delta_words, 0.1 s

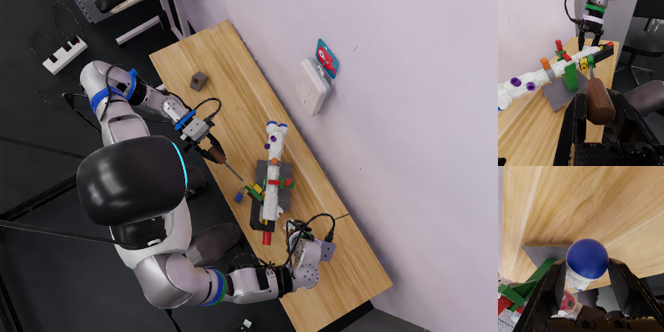R 124 995 96, -6 91 40, -34 36 -87, 45. L -78 894 277, 70 34 -63, -68 3 -73, 22. Camera 1067, 0 96 27, 100 0 0

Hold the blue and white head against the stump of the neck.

R left 7 up 9 away 5 tipaway 2 cw 1 tipleft 1 close 45 L right 0 tipaway 0 close 22
